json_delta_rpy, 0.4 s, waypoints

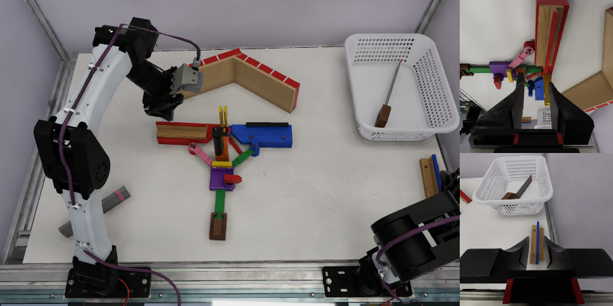R 230 -520 104, 98 -6 -21, -6 -100 -1, 31. L 381 155 172, 0 -51 -86, 100 -4 2, 38. Camera -177 -14 929, 50 3 -87, 0 -100 -3

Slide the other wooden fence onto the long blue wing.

{"right": {"position": {"x": -16.0, "y": -2.9, "z": -29.9}, "rotation": {"roll": -1.0, "pitch": -1.6, "yaw": -1.5}, "grip": 0.34}, "left": {"position": {"x": -0.2, "y": 0.1, "z": 0.0}, "rotation": {"roll": 0.0, "pitch": 0.1, "yaw": 0.1}}}
